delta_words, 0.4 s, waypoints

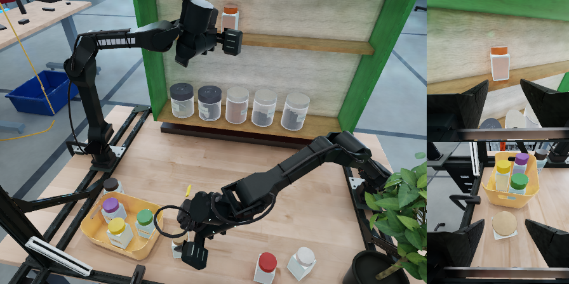R -74 630 345, -71 70 9, 13 0 99, 73. L 25 262 787, 46 11 88, 89 1 -46, 57. Camera 717, 1 66 75, 100 -1 0

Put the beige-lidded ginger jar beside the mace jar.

R left 5 down 3 tipaway 0 close 47 L left 62 down 51 near 61 tipnear 2 cw 26 tipleft 3 open 17
